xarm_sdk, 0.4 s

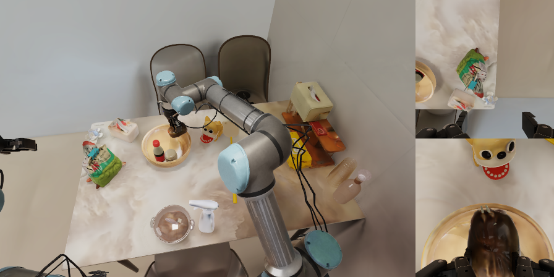R 637 21 166, 1 0 -100, -93 -37 0, 50. L 378 477 452, 52 -1 -85, 0 100 -1, 73. Camera -121 -24 1020, 62 -10 -78, -16 -99 0
right.set_servo_cartesian([636.7, 21.0, 165.6, -179.7, -0.1, -68.4])
right.set_gripper_position(484)
left.set_servo_cartesian([378.0, 477.2, 451.7, -179.6, 31.5, -179.9])
left.set_gripper_position(710)

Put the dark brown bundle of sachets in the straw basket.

right.set_servo_cartesian([630.8, 34.0, 161.4, -180.0, 0.1, -63.8])
right.set_gripper_position(92)
left.set_servo_cartesian([378.1, 477.1, 451.6, -179.6, 31.4, -180.0])
